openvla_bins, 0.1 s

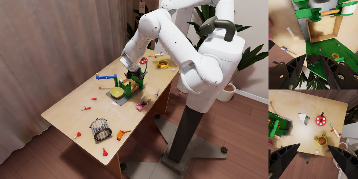R 199 -394 1228, -15 64 75, 43 -64 63, 87. L 41 -94 1147, 27 34 90, -61 -66 43, 44. Camera 856, 0 -72 -69

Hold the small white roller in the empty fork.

128 128 128 128 128 128 253 127 126 123 128 128 128 129
